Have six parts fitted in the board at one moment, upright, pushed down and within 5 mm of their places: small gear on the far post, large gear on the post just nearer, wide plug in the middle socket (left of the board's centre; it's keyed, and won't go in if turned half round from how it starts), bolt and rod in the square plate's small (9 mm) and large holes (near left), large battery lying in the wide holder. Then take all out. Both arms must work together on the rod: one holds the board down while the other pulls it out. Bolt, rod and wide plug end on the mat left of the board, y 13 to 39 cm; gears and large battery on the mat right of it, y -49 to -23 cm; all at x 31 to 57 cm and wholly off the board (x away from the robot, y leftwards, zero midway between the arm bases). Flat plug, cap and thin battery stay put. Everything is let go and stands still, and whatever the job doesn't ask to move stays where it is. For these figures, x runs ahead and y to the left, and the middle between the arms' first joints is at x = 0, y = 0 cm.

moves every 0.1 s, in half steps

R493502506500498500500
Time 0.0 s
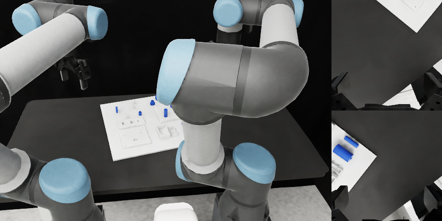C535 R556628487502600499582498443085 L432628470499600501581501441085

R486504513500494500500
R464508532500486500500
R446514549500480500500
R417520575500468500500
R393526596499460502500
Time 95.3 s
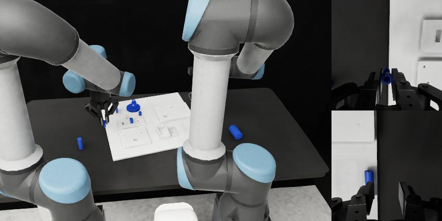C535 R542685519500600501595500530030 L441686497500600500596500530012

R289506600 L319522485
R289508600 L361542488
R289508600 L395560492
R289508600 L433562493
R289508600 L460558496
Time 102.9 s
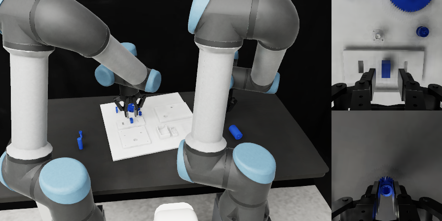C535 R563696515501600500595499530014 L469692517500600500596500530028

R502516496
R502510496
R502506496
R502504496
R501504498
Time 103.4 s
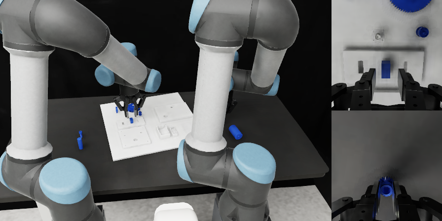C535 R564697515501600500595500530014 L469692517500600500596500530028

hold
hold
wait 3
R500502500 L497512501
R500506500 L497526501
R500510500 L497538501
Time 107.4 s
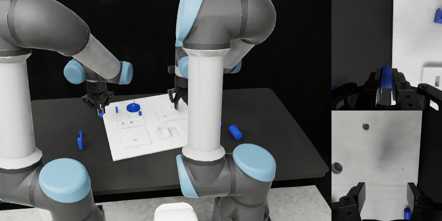C535 R521689529500600500595500530048 L435688515500600500596500529012

R279502568 L340524483
R282502567 L380544485
R282502567 L412562488
R297504562 L445560491
R312506558 L468556493
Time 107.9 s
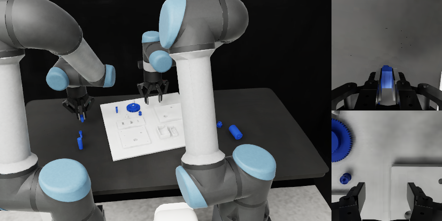C535 R489689539500600500595500530048 L417693513500600500596500529012

R340512548 L483540495
R365520540 L492526494
R403526528 L495516496
R435528520 L498510495
R460524511 L500508496
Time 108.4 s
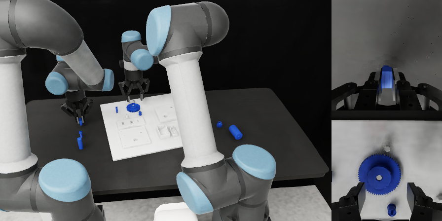C535 R471692544500600500595500530048 L416697513500600500596500529012

R480518507 L500506496
R489512504 L500506496
R495506502 L501504498
R497504503
R497502503
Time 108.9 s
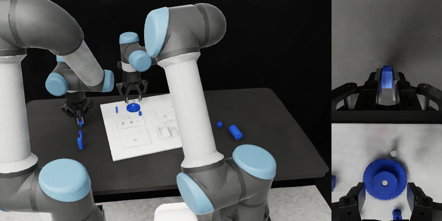C535 R469694545500600500595500530048 L416698513500600500596500529012

R497502501
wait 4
R500510500 L499502502
R500520500 L499506502
R500530500 L499510502
R501536498 L499512502
R502532496500500500494 L499510502
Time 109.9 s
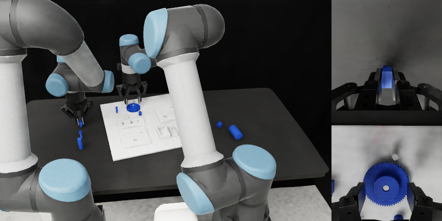C535 R469696545500600500595500530048 L416698513500600500596500529012

R502526496500500500494 L500510500
R502518496500500500491 L500508500
R502510496498500499491 L501506498
R502506496498500499493 L499506497
R502504496498500499495 L499504497
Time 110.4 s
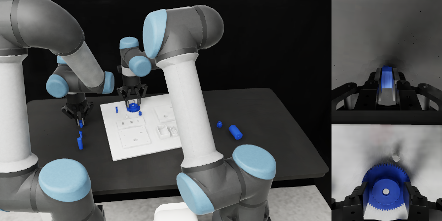C535 R469699545500600500595500530039 L416699513500600500596500529012

R501502498498500499494
hold
R500498500500500500495 L500502500499500502517
R500498500500500500495 L500500500499500502517
R500496500502500501465 L500500500499500502517
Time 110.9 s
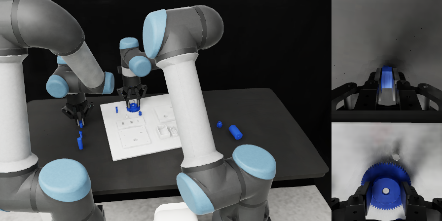C535 R469699545500600499595500530034 L416700513500600500596500529016

R500496500502500501466 L500500500499500502517
R499496502502500501467 L500500500499500502508
R500496500500500500468
R500498500500500500469
R500498500500500500469
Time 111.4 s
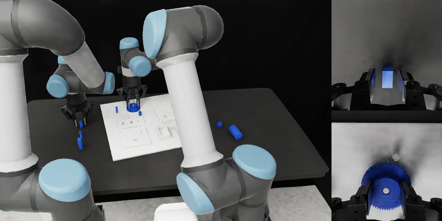C535 R469699545500600499595500530031 L416700513499600499596501529028

R500498500500500500469
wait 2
R499488502 L499488502
R498480504 L499480502
R498464504 L500452500501500498540
R498452504 L500426500501500498540
R498442504 L501388487501500498540
R498436504 L503360473501500498540
